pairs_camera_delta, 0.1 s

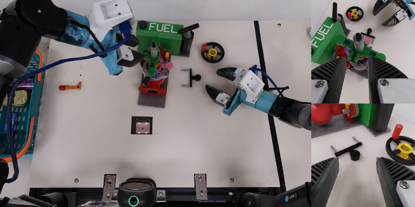R 194 -75 711, -70 -41 58, 59 -79 16, 53. L -49 -134 538, 63 3 77, 31 91 -28, 31. Camera 709, -1 -28 -96

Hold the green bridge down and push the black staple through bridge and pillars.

R: position x=+1 y=-2 z=+5 rotation rx=-0.6 ry=-3.4 rz=-4.1 grip=-1 | L: grip=-1
